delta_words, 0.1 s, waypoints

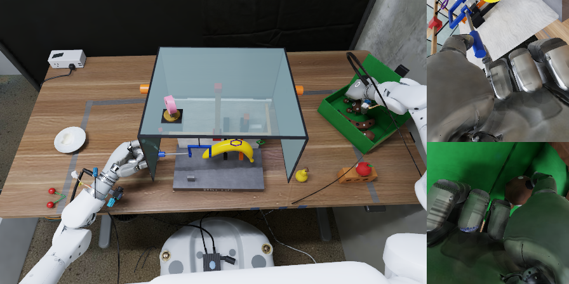R 558 812 644, 64 75 14, 26 -5 -96, 43, tips -65 -139 231, -64 -194 231, -28 -145 132, -7 -147 129, 13 -153 122. L -162 697 373, 100 5 -1, 1 10 99, 11, tips -62 157 215, -64 178 217, -33 152 123, -12 153 120, 8 160 113. Camera 868, 0 86 51, 100 0 0

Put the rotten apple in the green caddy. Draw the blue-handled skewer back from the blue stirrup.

R left 1 away 1 tipaway 0 close 43i500500500r500500500 L away 1 tipright 1 close 4t499499500i500500500r500500500
